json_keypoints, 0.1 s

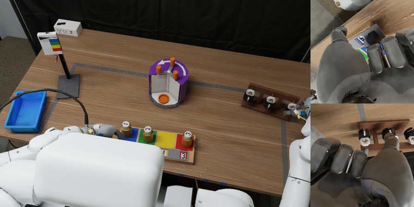R 543 -515 167, 37 31 -88, -61 79 2, 52, tips -26 -125 246, -22 -189 246, -3 -139 141, 17 -141 135, 35 -148 125. L 317 132 54, -27 -31 -91, 95 7 -30, 47, tips -64 137 225, -63 194 226, -30 149 127, -9 151 124, 10 157 116. Camera -168 -104 1093, 58 10 -81, 17 -98 0
{"right": {"points": [498.7, -552.3, 272.4, 564.8, -543.6, 166.4, 520.7, -486.9, 167.9], "thumb": [-26.2, -125.3, 246.0], "index": [-22.0, -188.9, 246.4], "middle": [-3.2, -139.2, 141.4], "ring": [16.9, -140.9, 134.9], "little": [34.9, -147.6, 124.7]}, "left": {"points": [349.3, 168.3, 163.2, 349.1, 133.9, 43.5, 285.4, 129.4, 63.6], "thumb": [-64.3, 136.9, 224.6], "index": [-62.8, 194.4, 225.9], "middle": [-30.0, 149.4, 127.3], "ring": [-9.1, 151.3, 124.2], "little": [10.4, 157.1, 116.0]}}

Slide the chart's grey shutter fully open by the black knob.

{"right": {"points": [491.7, -551.9, 272.6, 559.9, -541.2, 167.7, 511.9, -484.9, 168.4], "thumb": [-26.1, -125.5, 246.0], "index": [-22.0, -188.7, 246.3]}, "left": {"points": [348.1, 169.2, 161.9, 348.8, 135.1, 41.7, 282.2, 130.4, 63.0], "thumb": [-64.3, 137.0, 224.6], "index": [-62.5, 193.7, 225.8], "ring": [-9.1, 151.4, 124.1]}}
